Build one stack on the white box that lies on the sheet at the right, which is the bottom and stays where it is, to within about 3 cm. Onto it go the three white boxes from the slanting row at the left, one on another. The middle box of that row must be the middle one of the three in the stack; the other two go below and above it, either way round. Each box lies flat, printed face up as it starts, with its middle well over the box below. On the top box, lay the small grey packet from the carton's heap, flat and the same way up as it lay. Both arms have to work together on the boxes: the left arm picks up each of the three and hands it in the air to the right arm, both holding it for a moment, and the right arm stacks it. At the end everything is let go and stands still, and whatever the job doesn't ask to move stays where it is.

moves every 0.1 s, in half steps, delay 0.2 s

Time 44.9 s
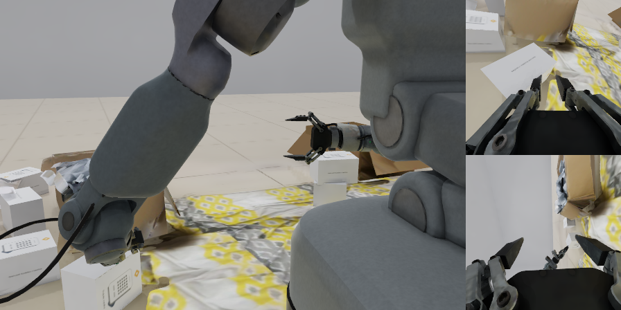C515 R532561526400500491499600501101e685529502 L442607446491561578594479527034e502489375

R500510500 L460498486487530515540
R500510500 L476500491491518508533
R500510500e504490516 L480500490492514506520
R500512500e503488518 L483502489491520508508
R502512499 L477498493491520508500
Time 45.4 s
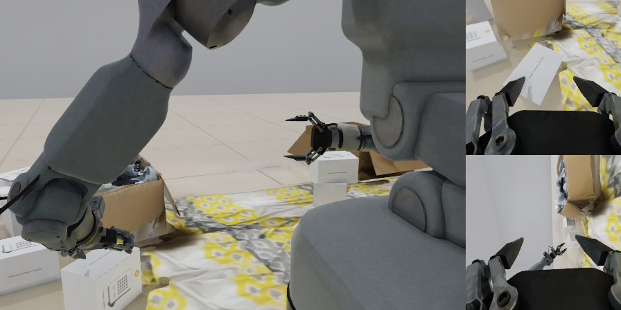C515 R532561526400500491500600501101e686529503 L435607443502569572600492505096e492487381

R502512499 L487500496494510505500
R502512501 L491500495497508503500
R502510501 L490502493494510505500
R502510501 L485500495494512507500
R502510501e502492513 L485498495494514505500e493508510
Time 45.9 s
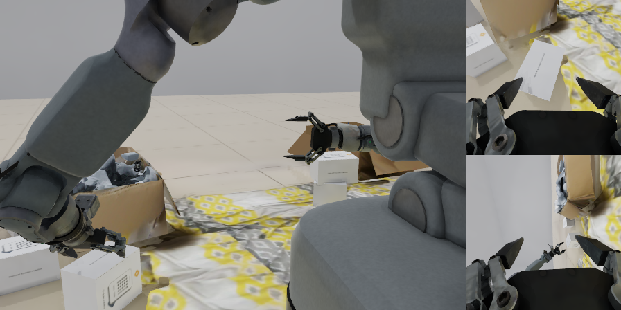C515 R532561525400500491500600501101e686527506 L431607441508573568600497492101e487486385

R500510500e502492513 L487500494494512505500e495512509
R501512498 L485496502
R501510498 L493498502
R500510500 L496498501
R502510501
